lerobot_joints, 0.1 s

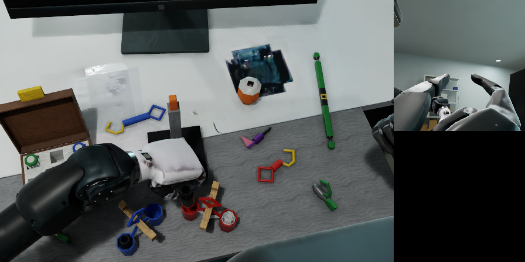R joints -3 -40 -4 -30 75 0 -1, 354 -262 352, 15 72 68, 97 -25 5, 28, tips 3 89 173, 5 140 185, -7 91 119, -27 92 121, -46 95 119. L joints -64 41 -59 -8 14 -12 -37, 383 43 126, -24 -8 -97, 27 -96 1, 17, tips 14 106 163, 16 149 169, 22 103 108, 41 105 108, 58 110 104. Camera 107 80 868, 47 -10 -88, -20 -98 0
{"right_j1.pos": -2.5, "right_j2.pos": -40.3, "right_j3.pos": -3.7, "right_j4.pos": -30.0, "right_j5.pos": 75.2, "right_j6.pos": 0.1, "right_j7.pos": -0.6, "right_grip.pos": 30, "right_thumb_x.pos": 3.0, "right_thumb_y.pos": 88.5, "right_thumb_z.pos": 172.8, "right_index_x.pos": 4.8, "right_index_y.pos": 140.2, "right_index_z.pos": 185.4, "right_middle_x.pos": -7.4, "right_middle_y.pos": 90.9, "right_middle_z.pos": 119.2, "right_ring_x.pos": -27.5, "right_ring_y.pos": 92.1, "right_ring_z.pos": 121.2, "right_little_x.pos": -45.8, "right_little_y.pos": 95.0, "right_little_z.pos": 119.3, "left_j1.pos": -64.5, "left_j2.pos": 41.4, "left_j3.pos": -59.1, "left_j4.pos": -7.9, "left_j5.pos": 14.3, "left_j6.pos": -11.9, "left_j7.pos": -37.4, "left_grip.pos": 18, "left_thumb_x.pos": 13.7, "left_thumb_y.pos": 106.4, "left_thumb_z.pos": 162.9, "left_index_x.pos": 16.0, "left_index_y.pos": 149.3, "left_index_z.pos": 169.4, "left_middle_x.pos": 21.7, "left_middle_y.pos": 102.7, "left_middle_z.pos": 107.9, "left_ring_x.pos": 41.2, "left_ring_y.pos": 105.1, "left_ring_z.pos": 108.2, "left_little_x.pos": 57.9, "left_little_y.pos": 109.7, "left_little_z.pos": 104.5}

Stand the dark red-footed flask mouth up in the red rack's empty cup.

{"right_j1.pos": -2.5, "right_j2.pos": -40.3, "right_j3.pos": -3.7, "right_j4.pos": -30.0, "right_j5.pos": 75.2, "right_j6.pos": 0.2, "right_j7.pos": -0.6, "right_grip.pos": 36, "right_thumb_x.pos": 3.0, "right_thumb_y.pos": 88.8, "right_thumb_z.pos": 172.7, "right_index_x.pos": 4.8, "right_index_y.pos": 139.4, "right_index_z.pos": 185.3, "right_middle_x.pos": -7.4, "right_middle_y.pos": 90.9, "right_middle_z.pos": 119.2, "right_ring_x.pos": -27.5, "right_ring_y.pos": 92.1, "right_ring_z.pos": 121.2, "right_little_x.pos": -45.8, "right_little_y.pos": 95.0, "right_little_z.pos": 119.3, "left_j1.pos": -63.3, "left_j2.pos": 40.2, "left_j3.pos": -60.1, "left_j4.pos": -6.6, "left_j5.pos": 15.5, "left_j6.pos": -12.9, "left_j7.pos": -36.6, "left_grip.pos": 6, "left_thumb_x.pos": 13.7, "left_thumb_y.pos": 106.0, "left_thumb_z.pos": 163.0, "left_index_x.pos": 16.0, "left_index_y.pos": 149.0, "left_index_z.pos": 169.3, "left_middle_x.pos": 21.7, "left_middle_y.pos": 102.7, "left_middle_z.pos": 107.9, "left_ring_x.pos": 41.2, "left_ring_y.pos": 105.1, "left_ring_z.pos": 108.2, "left_little_x.pos": 57.9, "left_little_y.pos": 109.7, "left_little_z.pos": 104.5}
